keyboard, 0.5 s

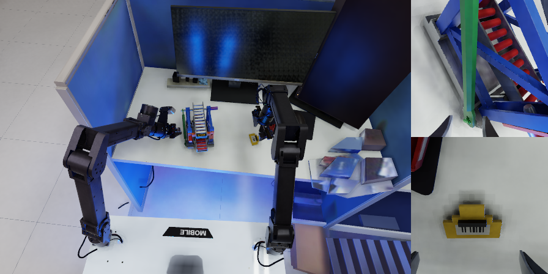R 255 885 625, -11 99 -2, 15 0 -99, 75. L -98 868 603, 65 68 35, 76 -53 -37, 22. Camera 946, 2 83 56, 100 -3 0

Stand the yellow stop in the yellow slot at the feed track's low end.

R> d2 f32 w1 i1 l1
